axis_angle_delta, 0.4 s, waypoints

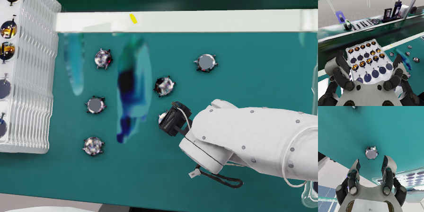R 243 -161 50, 0 0 -100, 85 -53 0, 66. L 357 442 351, 89 -37 -27, -38 -92 0, 121. Camera 199 -178 859, 15 20 -97, 8 -98 -19

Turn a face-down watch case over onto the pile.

right position: -0.2 -0.4 -3.0; rotation: -0.04 0.66 -0.75 0.5; gripper: 6.6
left position: 0.1 0.0 0.1; rotation: -0.45 -0.87 0.20 0.4
